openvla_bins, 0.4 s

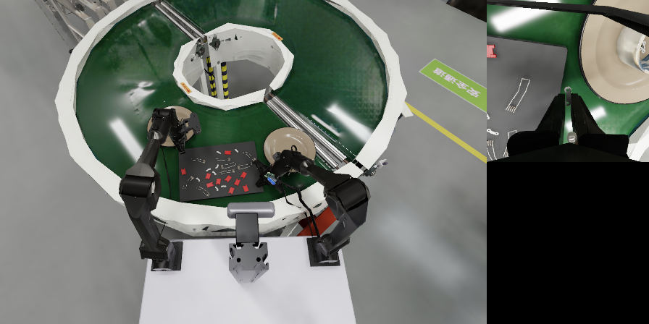R 64 93 1042, -44 45 78, -65 -75 7, 0. L -252 -92 1048, 3 23 97, -31 -92 23, 6. Camera 997, 0 -46 -89

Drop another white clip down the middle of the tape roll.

128 128 128 128 128 128 0 86 63 151 160 118 85 0
